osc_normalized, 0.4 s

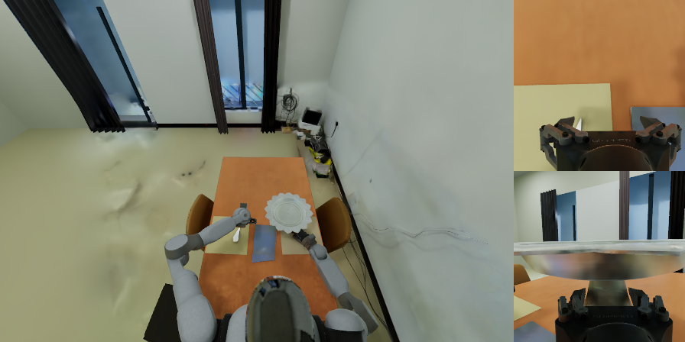R 649 -147 130, 85 52 -4, 52 -85 0, 67. L 630 134 90, 41 -3 -91, -5 -100 1, 102. Camera -54 36 1300, 70 2 -72, 2 -100 -1

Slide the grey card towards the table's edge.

[0.117, -0.236, -0.002, -0.001, -0.007, -0.078, 0.49, 0.129, -0.283, -0.137, 0.009, 0.064, 0.003, -1.00]
